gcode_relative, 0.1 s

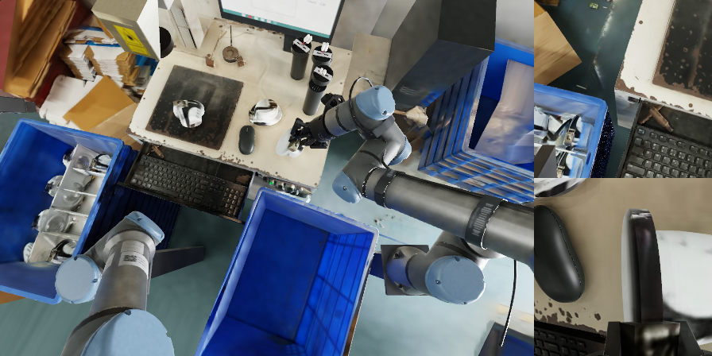R 413 -95 134, 7 49 -87, -35 -80 -48, 30. L 368 538 417, 45 0 -89, 0 -100 1, 87. Camera 102 0 868, 24 0 -97, 0 -100 0

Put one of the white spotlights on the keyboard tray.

T1 G91 G1 X-2.1 Y10.5 Z-2.2 A-4.1 B2.3 C0.6 S0.4
